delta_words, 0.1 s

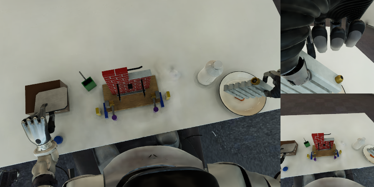R 397 552 183, -5 100 5, -10 5 -99, 23, tips -5 -72 136, -7 -109 136, 3 -76 82, 19 -75 79, 34 -83 75. L -310 607 126, -1 37 93, -14 -92 37, 25, tips -11 77 132, -12 116 131, 1 81 78, 15 83 79, 31 83 74. Camera 718, 0 96 28, 100 0 0

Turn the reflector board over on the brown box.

R right 0 tipaway 0 close 15t500500500 L right 4 down 10 near 3 tipnear 1 open 33t498491502i498511501
